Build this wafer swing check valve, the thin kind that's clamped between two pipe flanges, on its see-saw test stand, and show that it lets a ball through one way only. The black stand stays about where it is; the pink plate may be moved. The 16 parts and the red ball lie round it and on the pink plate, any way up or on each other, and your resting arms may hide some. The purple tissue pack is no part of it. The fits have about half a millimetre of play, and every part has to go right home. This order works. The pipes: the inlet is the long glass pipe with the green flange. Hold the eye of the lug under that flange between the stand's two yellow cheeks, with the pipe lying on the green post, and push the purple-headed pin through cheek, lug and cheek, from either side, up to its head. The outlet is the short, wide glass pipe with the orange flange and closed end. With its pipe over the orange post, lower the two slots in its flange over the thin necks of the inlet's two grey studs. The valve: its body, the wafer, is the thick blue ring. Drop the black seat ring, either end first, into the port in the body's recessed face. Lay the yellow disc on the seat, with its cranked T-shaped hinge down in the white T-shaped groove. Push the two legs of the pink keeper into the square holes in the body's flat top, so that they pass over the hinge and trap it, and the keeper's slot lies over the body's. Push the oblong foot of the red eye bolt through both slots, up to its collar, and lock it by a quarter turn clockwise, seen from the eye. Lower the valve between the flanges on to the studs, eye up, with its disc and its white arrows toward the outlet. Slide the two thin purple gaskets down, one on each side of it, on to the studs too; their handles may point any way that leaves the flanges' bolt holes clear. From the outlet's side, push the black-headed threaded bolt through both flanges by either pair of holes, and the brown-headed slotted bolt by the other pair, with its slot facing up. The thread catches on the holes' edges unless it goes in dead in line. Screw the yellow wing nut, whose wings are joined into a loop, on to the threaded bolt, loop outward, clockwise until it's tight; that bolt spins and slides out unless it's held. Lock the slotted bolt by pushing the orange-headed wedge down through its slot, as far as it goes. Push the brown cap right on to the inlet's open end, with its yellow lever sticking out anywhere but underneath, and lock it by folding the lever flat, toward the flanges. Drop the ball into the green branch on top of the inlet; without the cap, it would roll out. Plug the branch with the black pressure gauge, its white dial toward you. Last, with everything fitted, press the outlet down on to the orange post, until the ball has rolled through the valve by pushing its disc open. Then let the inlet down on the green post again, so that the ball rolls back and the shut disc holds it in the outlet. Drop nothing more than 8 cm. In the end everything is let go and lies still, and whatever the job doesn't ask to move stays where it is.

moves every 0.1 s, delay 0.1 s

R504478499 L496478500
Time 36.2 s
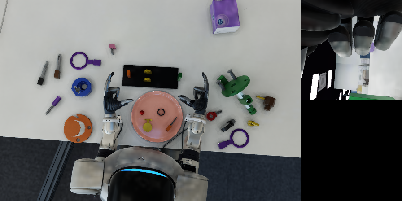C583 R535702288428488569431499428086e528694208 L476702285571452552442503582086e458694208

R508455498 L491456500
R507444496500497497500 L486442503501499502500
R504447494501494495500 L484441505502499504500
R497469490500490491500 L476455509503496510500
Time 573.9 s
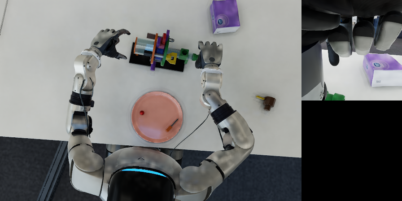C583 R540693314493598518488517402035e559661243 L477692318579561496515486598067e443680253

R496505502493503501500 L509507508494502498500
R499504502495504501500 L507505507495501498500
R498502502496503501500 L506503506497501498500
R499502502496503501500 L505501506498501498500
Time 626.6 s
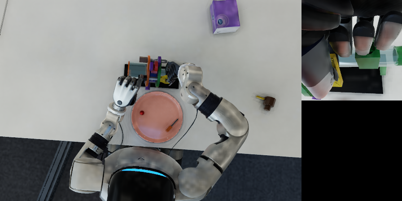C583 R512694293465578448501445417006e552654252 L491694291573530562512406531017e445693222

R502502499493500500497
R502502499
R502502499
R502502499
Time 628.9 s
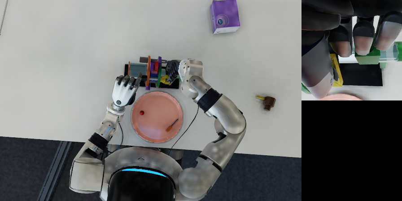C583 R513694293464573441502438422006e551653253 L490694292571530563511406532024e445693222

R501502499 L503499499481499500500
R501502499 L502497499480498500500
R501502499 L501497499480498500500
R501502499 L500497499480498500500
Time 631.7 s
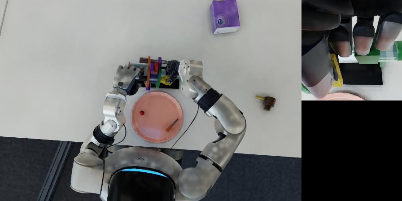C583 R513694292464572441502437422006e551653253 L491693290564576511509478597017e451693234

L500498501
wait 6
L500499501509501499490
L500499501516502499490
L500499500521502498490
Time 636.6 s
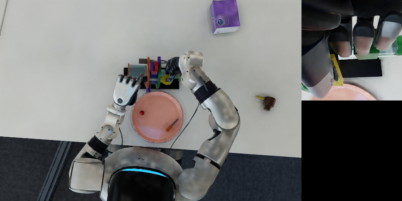C583 R513694293465561429504426433006e546651256 L491694291570545556513415552016e444693220

R500503499
R500503499
R500502499
R500502499
R500503499
R500502500
R500502499
R500503499
R500503499
R500502499
R500502499
R500503499500500500518
R500503499500500500518
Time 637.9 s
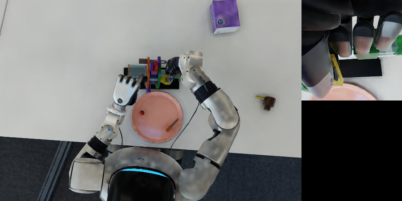C583 R513694293465561429504425434007e546652256 L491694291570545556513416552016e444693220

R500502500500500500512
R497497504
R497497503
R497497503
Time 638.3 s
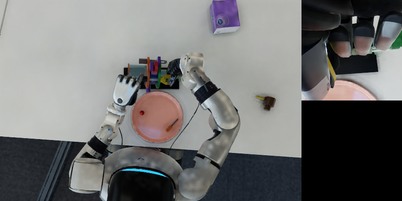C583 R514696292464560428502424436017e546652256 L491694291570545556513416552016e444693220

R497497502
R498497502
R498498501
hold
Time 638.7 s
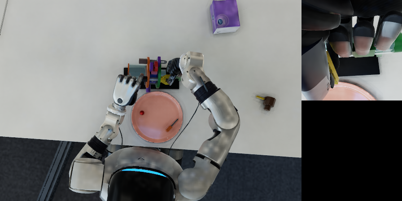C583 R513695292465561429503425434017e546652256 L491694291570545556513416552016e444693220

hold
hold
L501500500500500500514
L500500500500500500514
L500500500500500500510
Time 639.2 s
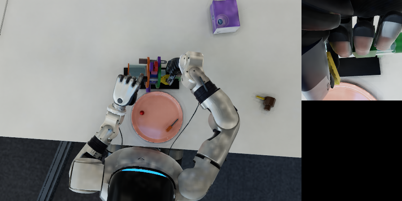C583 R513695292465561429503425434017e546652256 L491693292570543557511414550022e444693220

L502504499
L502504499
L502504499
L501504499
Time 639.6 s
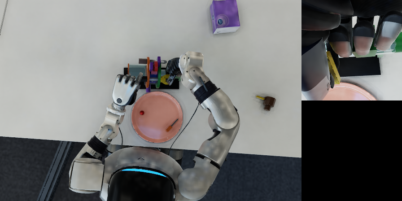C583 R513695292465561429503425434017e546652256 L491693292570543557511415551023e444693220

L501503499
L501503499
L501503499
L500502500
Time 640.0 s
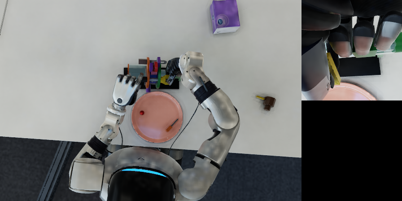C583 R513695292465561429503425434017e546652256 L491693291570544556512415551023e444693220

L499502500
L499502500
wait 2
R506495504 L490496494
R512489507 L481491487
R515487508 L471481492499498494500
R516488507 L468475501499497488500
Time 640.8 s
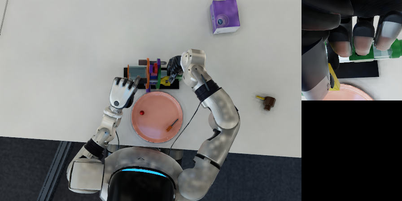C583 R515693294465561429503425434017e546651256 L487693289569545556513416552023e441692217

R515490506 L467474507499496485500
R518490503 L465475508498496485500
R522490501 L463474509498495484500
R523491499 L464475509498495485500
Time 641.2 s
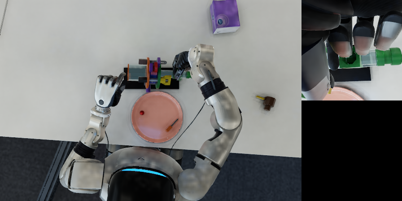C583 R520689295464560429504425435017e547649256 L476685290573536558497417555023e436689215

R523498495505497501500 L464475509498495485500
R524505491509494502500 L463475509498496485500
R522509489511493504500 L463476508498496486500
R513509489512493506500 L462476508498495486500
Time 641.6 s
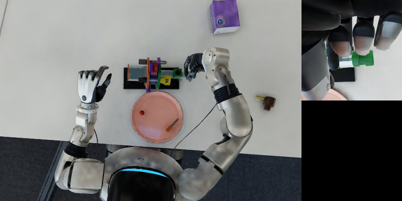C583 R529689294465564432506429430017e554648251 L465678293575525561480421557023e433687215

R509509489513494509500 L462475508498495485500
R506508489512495510500 L463475508499495485500
R504506489512497512500 L463474508499495486500
R503505490512498512500 L461474509498495486500
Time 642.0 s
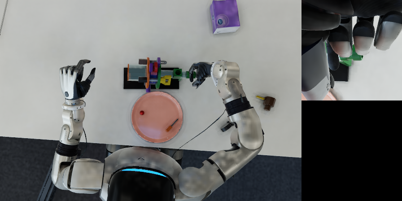C583 R533692290463570439515440422017e561651243 L454671296575515564464428559023e431686215

R502505490512499512500 L461475509498495486500
R500504490513499512500 L460475508498495486500
R501504489513499512500 L460475508498495486500
R501504490513499512500 L461475508498495486500
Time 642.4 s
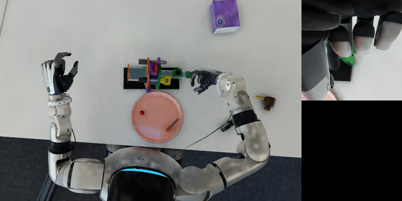C583 R535695286454572449522453414017e566653235 L442664299574505568450437559023e430685218

R500506487515500512500 L473483505499496491500
R500507484518501513500 L485490501500497496500
R498509479521499509500 L494494499
R495509478523497506500 L496494499
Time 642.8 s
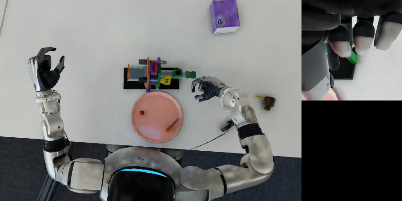C583 R536699280444573462526472407017e568655226 L435660301571499570441444559023e429684221

R493510476522494498500 L497494499
R491511475520492492500 L497494499
R490511476517491486500 L498496499
R490512476513490484500 L499497500
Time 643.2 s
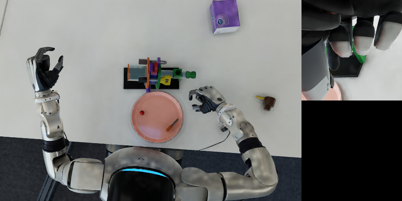C583 R534702273447582479531496405017e570654219 L434659301571499571441443558023e429684221

R490513477510489482500
R489513478509489481500
R489512478508489481500
R489512478508489481500
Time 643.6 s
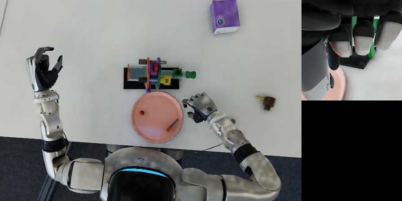C583 R529705267468594487543502410017e570652216 L434658301571498571441443557023e428684221

R488512477508488481500
R487512476507487481500
R483512475508486483500
R481511474508486485500
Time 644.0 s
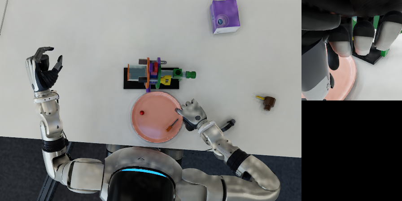C583 R525708260491599494556500417017e570653215 L434658301571498571441443557023e428684221

R486508480505490490500
R487505483504493493500
R487506483502494496500
R485506482502494498500
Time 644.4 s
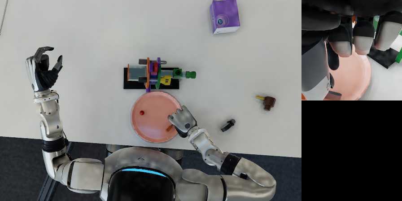C583 R520711256504600503565500424017e570657214 L434658301571498571441443557023e428684221

R488505484501495498500
R489504485501496498500
R490503485500496499500
R490503485500496499500
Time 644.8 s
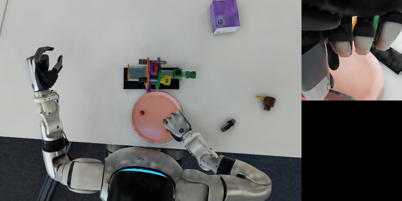C583 R517712253507599508569501427017e569661214 L434658301571498571441443557023e428684221

R491503486500496499500
R490503486500497500500
R493503487
R494502489
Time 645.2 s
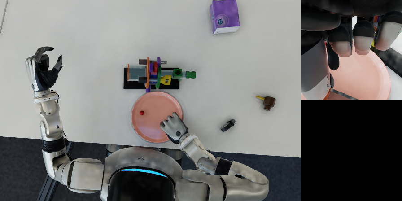C583 R515712251509599510571501429017e568663213 L434658301571498571441443557023e428684221

R496501490497499501500
R496501490497499501500
R496501490497499501500
R496501491497499501500
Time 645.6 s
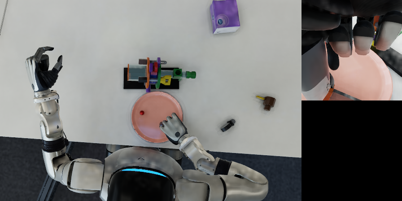C583 R514712251509599510571501429017e568663213 L434658301571498571441443557023e428684221

R497501493
R498501496
R499501497
hold
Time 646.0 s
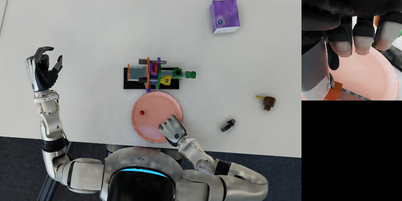C583 R514713249508599508571500430017e568663212 L434658301571498571441443557023e428684221

hold
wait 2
R500505500501499501500
R501509501501498501500
R502512501
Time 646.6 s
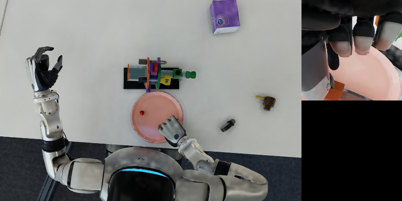C583 R513714249507599509572501431017e568664212 L434658301571498571441443557023e428684221

R502510501500498500500
R502509501
R502509501
R502510501
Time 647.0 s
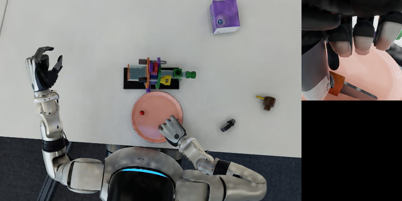C583 R514716249507599511574502433017e568665213 L434658301571498571441443557023e428684221

R502509501
R502506501
R501503500
R501502500499501500481
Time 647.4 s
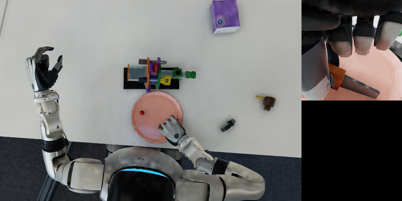C583 R514718249507599511574502433017e567666213 L434658301571498571441443557023e428684221

R501502500499501500481
R501502500499501500493
R501502500499501500493
R501501500499501499493
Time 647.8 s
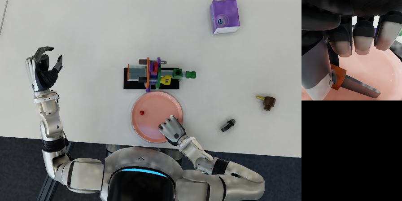C583 R514718249507599511574502432010e567666213 L434658301571498571441443557023e428684221

R501501500
R502501499
hold
hold
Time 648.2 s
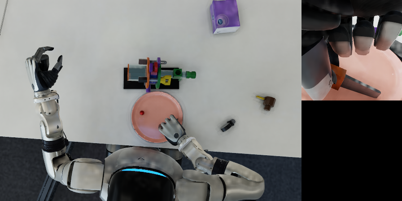C583 R514718249507599510573502432010e568665213 L434658301571498571441443557023e428684221

hold
R502486500
R502471500499500501493
R507459509498502509493
R510454518497504517493
R511458523494507521493
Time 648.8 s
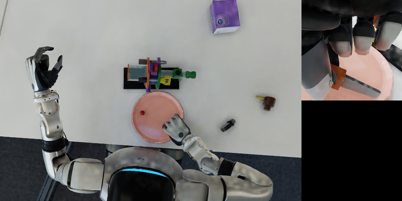C583 R518711250506600506571500430010e569658213 L434658301571498571441443557023e428684221

R507461524493507524493
R504465526493508525493
R507467527493508524493
R505468528494508523493
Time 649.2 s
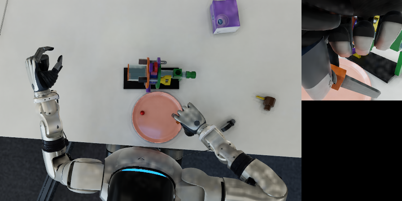C583 R522699258482598496563508423010e570645213 L434658301571498571441443557023e428684221

R506468529495509522493
R505469531495509522493
R504470531495509522493
R502471532495509522493
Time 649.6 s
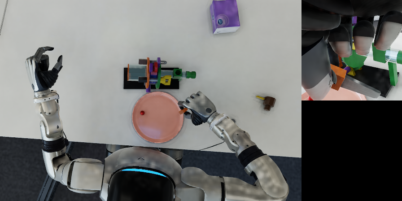C583 R525690266458590489552514416010e570645215 L434658301571498571441443557023e428684221

R502471532495509522493
R500471533496509522493
R500472533496510522493
R499473533496510521493
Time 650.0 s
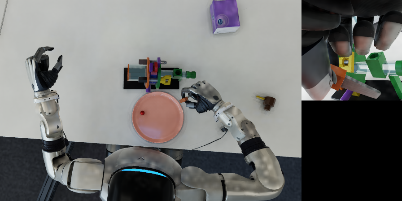C583 R525684275436576485539515409010e570649220 L434658301571498571441443557023e428684221

R498474533496510521493
R496474534496510521493
R495475534496511521493
R494477534496511521493
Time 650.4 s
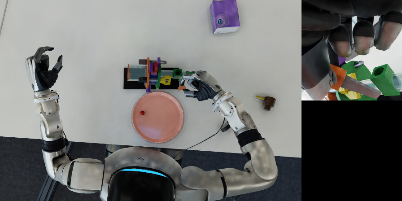C583 R523678285417554486525513404010e569654225 L434658301571498571441443557023e428684221

R493478534496511521493
R491479535496511521493
R490479535496511520493
R494482525498508514493
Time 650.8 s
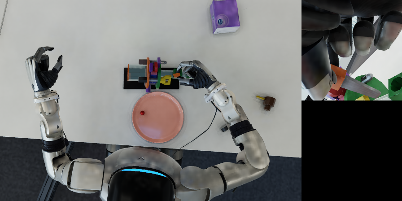C583 R520676294407535490514508401010e567659230 L434658301571498571441443557023e428684221

R495484523499508512493
R494485522500508511493
R491485522500507512493
R495485519501506510493
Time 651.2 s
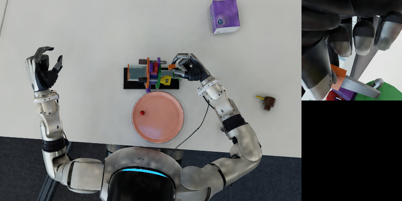C583 R516676300402521495506502400010e564662234 L434658301571498571441443557023e428684221

R496487516502505508493
R497488514503505506493
R497490512503504504493
R497490511504503504493
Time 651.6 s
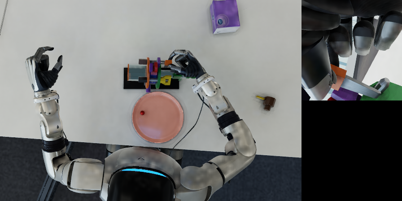C583 R514676303401513498502499400010e561665237 L434658301571498571441443557023e428684221

R497491511503503504493
R496491511503503504493
R498490509504503503493
R500489508504503502493
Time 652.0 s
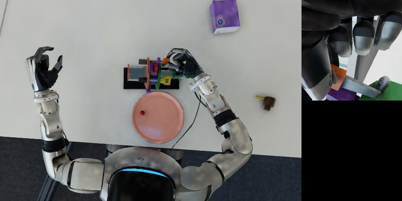C583 R513678305401510499500498400010e560666238 L434658301571498571441443557023e428684221

R501488506504502502493
R501488506504502502493
R501488505504501502493
R500488505504501502493
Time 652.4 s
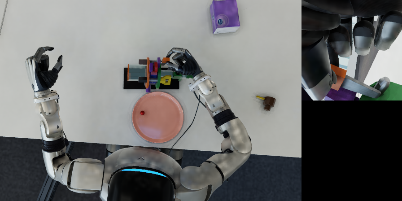C583 R513678305400510500500498400010e560667238 L434658301571498571441443557023e428684221

R501488505504501501493
R500491504503501501493
R501495502
R500498501
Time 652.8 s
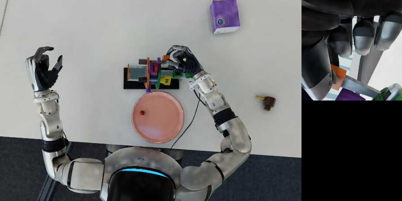C583 R513675306400509501499501400010e559666239 L434658301571498571441443557023e428684221

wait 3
R500502500
R500503501500499499493
R501505501
R501506501500499498493
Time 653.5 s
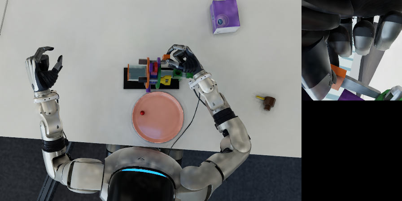C583 R513675307400508502498501400010e559666239 L434658301571498571441443557023e428684221

R500505500
R499504500
R499504499
R499504499
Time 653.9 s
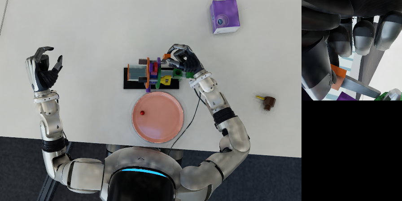C583 R513675307400508502498501400010e559667239 L434658301571498571441443557023e428684221

R499503499
R499503498
R499503499
R499502499
